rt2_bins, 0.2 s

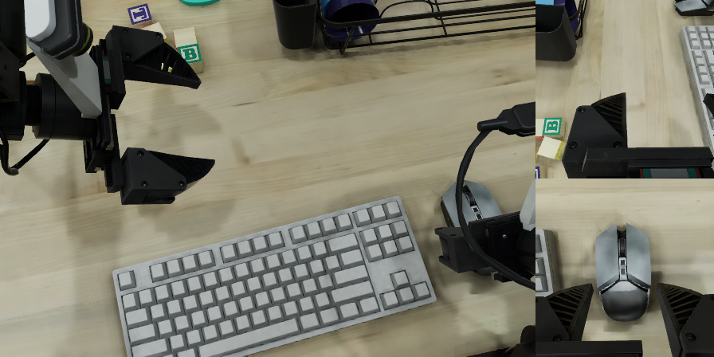R 170 -257 45, 44 0 -90, 0 -100 0, 73. L 320 56 159, -1 -87 -50, -100 0 1, 93. Camera 61 32 660, 34 -7 -94, -20 -98 0

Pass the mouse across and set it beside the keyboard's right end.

0 129 128 150 129 128 128 0 128 128 128 128 128 128 1
